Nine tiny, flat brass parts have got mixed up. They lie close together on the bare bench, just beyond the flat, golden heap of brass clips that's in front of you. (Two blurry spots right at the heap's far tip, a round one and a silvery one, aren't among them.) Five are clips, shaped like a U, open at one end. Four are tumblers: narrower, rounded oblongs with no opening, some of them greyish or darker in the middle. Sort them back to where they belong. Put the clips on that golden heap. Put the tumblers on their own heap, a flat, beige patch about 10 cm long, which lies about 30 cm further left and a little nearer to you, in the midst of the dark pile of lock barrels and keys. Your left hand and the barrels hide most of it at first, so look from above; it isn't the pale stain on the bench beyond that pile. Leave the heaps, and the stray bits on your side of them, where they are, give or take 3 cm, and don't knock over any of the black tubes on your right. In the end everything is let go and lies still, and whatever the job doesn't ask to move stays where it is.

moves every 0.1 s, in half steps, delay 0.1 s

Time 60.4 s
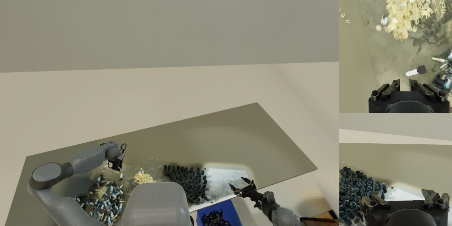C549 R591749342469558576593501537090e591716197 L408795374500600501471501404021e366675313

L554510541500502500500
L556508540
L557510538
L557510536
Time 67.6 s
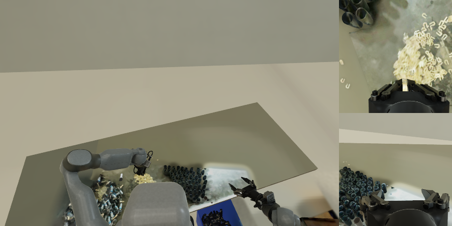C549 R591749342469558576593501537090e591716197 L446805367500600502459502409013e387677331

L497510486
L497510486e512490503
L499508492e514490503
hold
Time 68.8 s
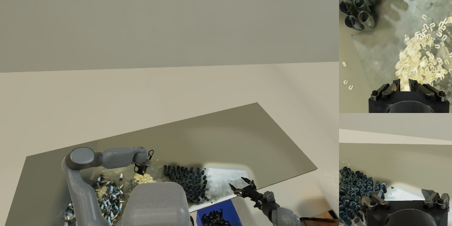C549 R591749342469558576593501537090e591716197 L448803370500600501457501410021e392673332

L509494569502504500500
L512498567502504500500
L516502566500506500500
L513504568500506500500
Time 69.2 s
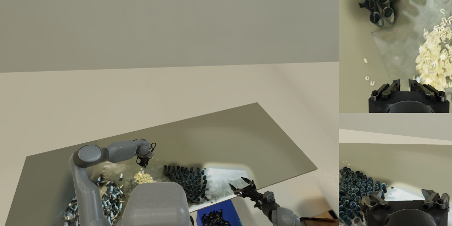C549 R591749342469558576593501537090e591716197 L451801385500600501452501412021e400674336

L513506568500504502500
L512508561500504502500e524542518
L508508541e507538513
L507514529
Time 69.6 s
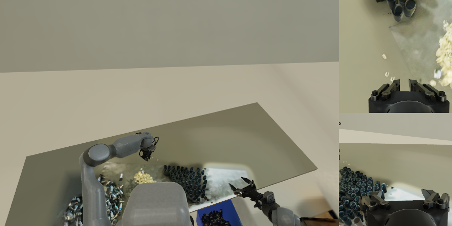C549 R591749342469558576593501537090e591716197 L453802396500600501449501414021e406680340

L507514527500502498500
L505516527
L500510516
L501514506e498530504
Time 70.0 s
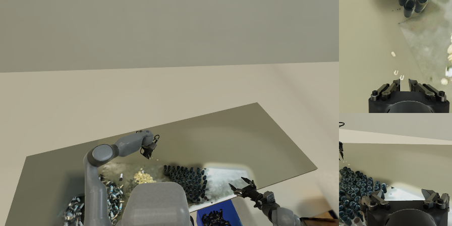C549 R591749342469558576593501537090e591716197 L455804401501600502448502414021e408684341

L502516502e494534503
L502520498
L500516500
L500516500
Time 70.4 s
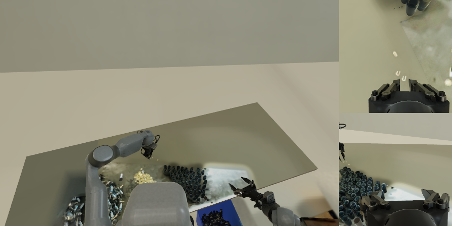C549 R591749342469558576593501537090e591716197 L455807402500600502448502414021e407688342

L500518500
L500516498e494526501
L500510498e492522501
L502504496
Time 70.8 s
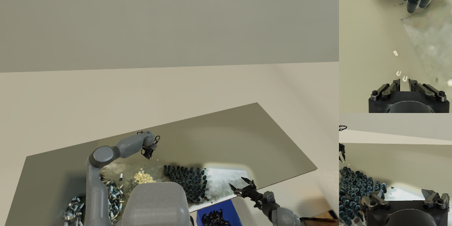C549 R591749342469558576593501537090e591716197 L455809402500600502448502415021e407691342

L500504496
L498504496
L498504496
L498502498
L498502498
L498502498
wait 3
L496504498498500502495
L496506498498500502495
L498506498500500500494
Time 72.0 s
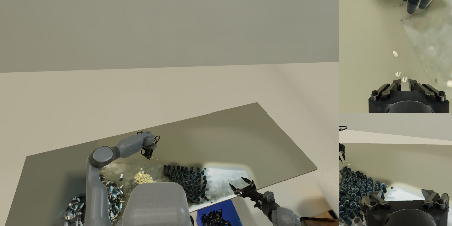C549 R591749342469558576593501537090e591716197 L455809402500600501448500414017e407692342

L500504500502500500494
L500504500502502500494
L502504502502502500495
L502504504502500498495
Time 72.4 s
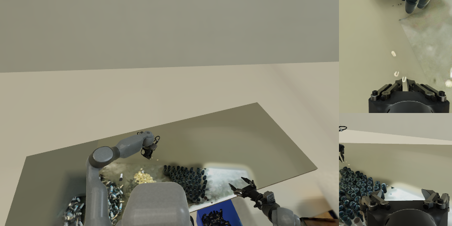C549 R591749342469558576593501537090e591716197 L454809401500600501448500414011e406692342

L502504504502500498495
L502482504502500498495
L502462504502500500495
L504466504502500500495
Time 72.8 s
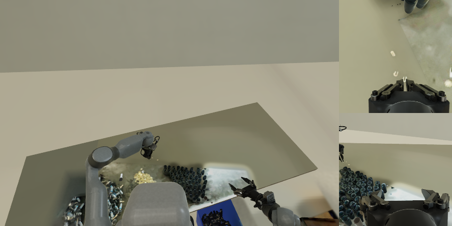C549 R591749342469558576593501537090e591716197 L454807401499600500448500414009e406691342

L505480509502500498507e492500497
L504494504e494506499
L504496502
L504496504
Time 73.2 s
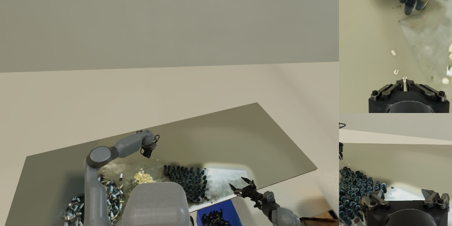C549 R591749342469558576593501537090e591716197 L454805401500600501448500414009e405690341

L504494504
L504496504
L504496504
L502496502
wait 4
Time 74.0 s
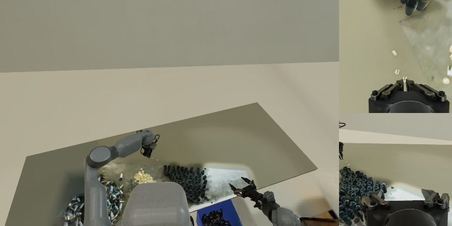C549 R591749342469558576593501537090e591716197 L454805401500600501448501414009e404689341

L500496480500502500500
L498492462500504500500
L495490447500508500500
L494492441500510500500
L496494437498510502500
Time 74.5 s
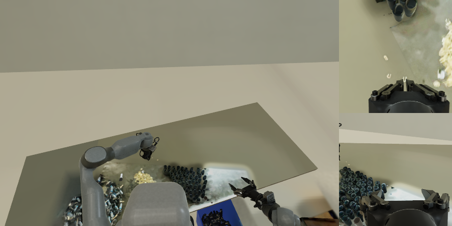C549 R591749342469558576593501537090e591716197 L454803393501600502445502417009e399686339

L496496437498510502500
L496498437500510500500e466492483
L494500437500510500500e464494482
L498502436498510500500
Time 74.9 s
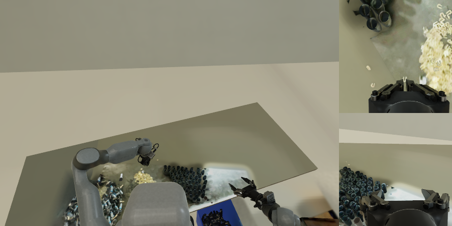C549 R591749342469558576593501537090e591716197 L453802380500600501440501420009e393683336

L498502438498510500500
L494506441500508500500
L495508447500508500500
L496506459498506500500
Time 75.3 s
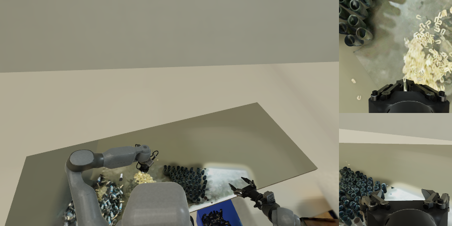C549 R591749342469558576593501537090e591716197 L452803369500600501435501424009e388682333

L495508469
L494508475500502500500
L496508476
L498508480500504502500
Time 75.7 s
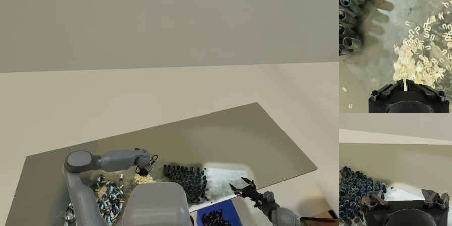C549 R591749342469558576593501537090e591716197 L452804364501600501434501425009e386682332

L497506486
L497508488
L497510490
L497512488
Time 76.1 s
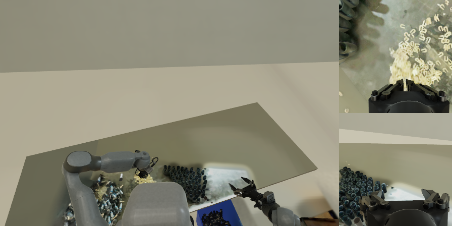C549 R591749342469558576593501537090e591716197 L452805362500600501433501426009e386682332

L497512486
L497508490
L496504496
L496504498
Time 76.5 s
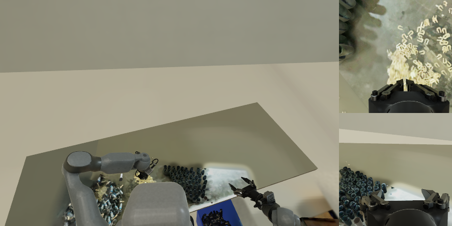C549 R591749342469558576593501537090e591716197 L452806360500600501433501426009e386683332

L498504498
hold
hold
hold
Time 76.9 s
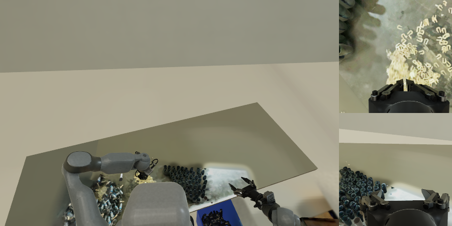C549 R591749342469558576593501537090e591716197 L451807360500600501433501426009e385683332

hold
L500494502500500500514
L500486504500500500511
L504478522500502500508
L508472541
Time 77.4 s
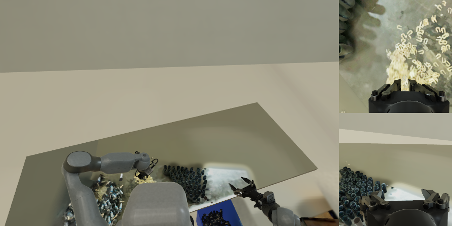C549 R591749342469558576593501537090e591716197 L452805361500600500432500427019e386682332

L510474559502504500500
L512480565502508500500
L511486569502508500500
L511490569500506500500
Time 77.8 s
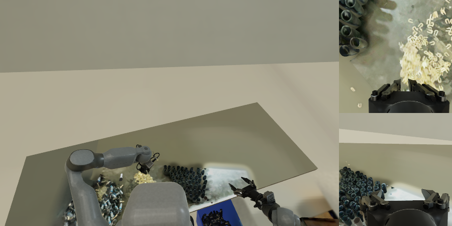C549 R591749342469558576593501537090e591716197 L454801373500600501428501430019e391681334

L510496567500506500500
L510498567500506500500
L510500567500508500500
L511500569502508500500
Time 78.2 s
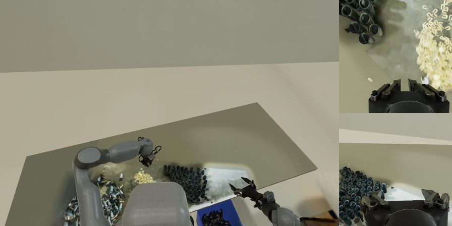C549 R591749342469558576593501537090e591716197 L457801386501600500424501435019e397683338

L510504567502506500500
L510506561500506500500
L504504541
L503506534
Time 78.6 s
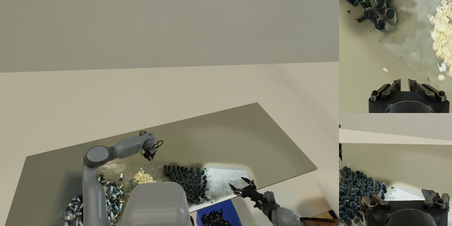C549 R591749342469558576593501537090e591716197 L458802396501600501421501439019e404687340

L503510530500502500500e513530507
L505512527e511534507
L504508517
L503508508
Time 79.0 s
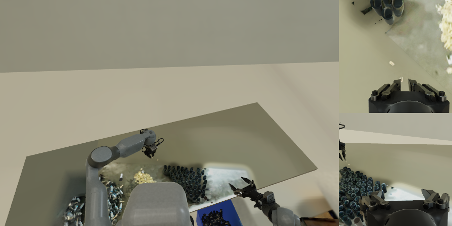C549 R591749342469558576593501537090e591716197 L459805402501600501420501439019e406692342

L501512506
L504514504
L504514504
L502512504e496524500
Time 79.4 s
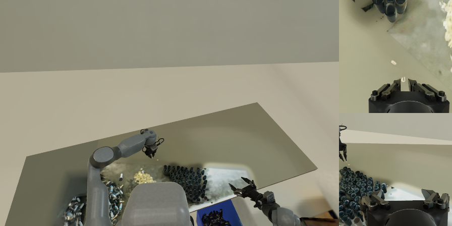C549 R591749342469558576593501537090e591716197 L459807403501600501421501439019e407694342

L500514502e494528499
L500510498
hold
hold
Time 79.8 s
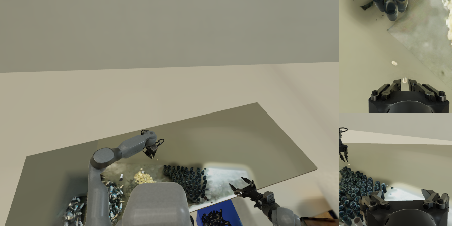C549 R591749342469558576593501537090e591716197 L460809403501600501420501440019e407697342

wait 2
L498504500500500502495
L498506502500500502495
L498504502500502500494
L500504500500502500494
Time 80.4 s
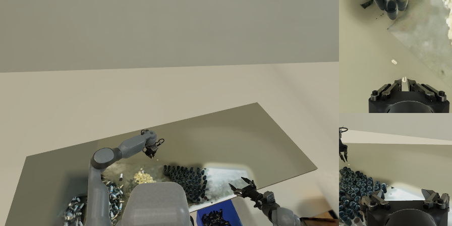C549 R591749342469558576593501537090e591716197 L459809404500600501420501440014e407697342

L502504498500500500495
L502504498500500500495
L502502498500500500495
L502502498500500500495
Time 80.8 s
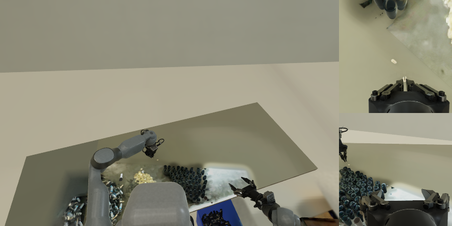C549 R591749342469558576593501537090e591716197 L459809404500600501420501440009e407697342

L502484498500500500495
L502464498500500500495
L502468502500500500507
L503482506e492498497
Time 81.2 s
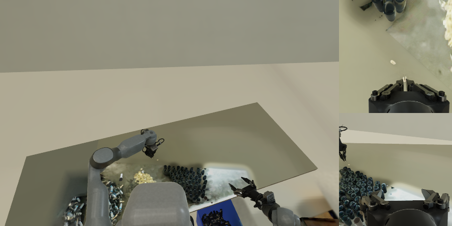C549 R591749342469558576593501537090e591716197 L459806403500600500420500440009e407696342

L502494500e492504499
hold
hold
hold
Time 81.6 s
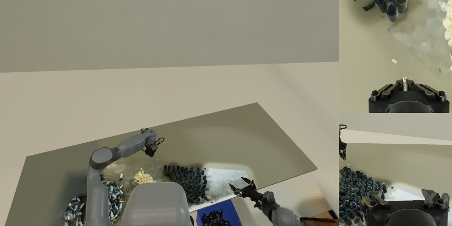C549 R591749342469558576593501537090e591716197 L459805404500600501420500439009e405696342

hold
L496494482500498500500
L492490463500494498500
L489488445500490498500
L490488435500488498500
L491490431500488500500
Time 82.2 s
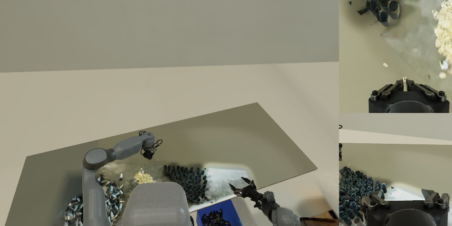C549 R591749342469558576593501537090e591716197 L456804396500600501425501434009e399694340

L491492431500488500500
L491496429500488498500
L487498428500488498500
L487500428500488500500
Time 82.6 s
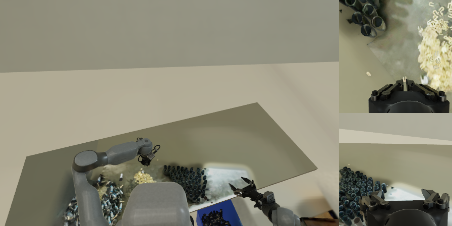C549 R591749342469558576593501537090e591716197 L453802382500600501432501426009e390691335

L489500431500488500500
L490504435500490500500
L491506445500492498500
L494506455498494498500
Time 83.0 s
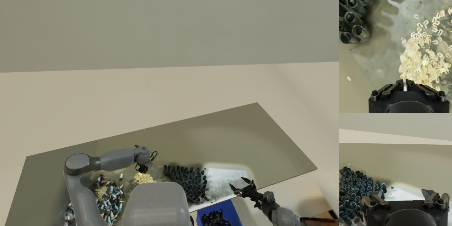C549 R591749342469558576593501537090e591716197 L450803367500600501440501420009e382690331

L493506465498494500500e489492491
L497508472500496500500e494490495
L496506480502496500500
L496504483
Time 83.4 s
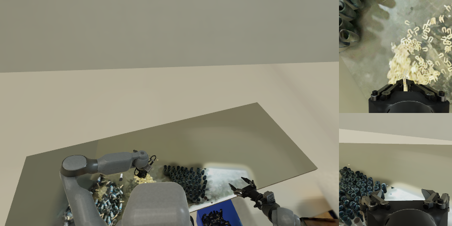C549 R591749342469558576593501537090e591716197 L449805361500600501443501418009e380690329

L497504488
L499506490
L499508490
L497510488
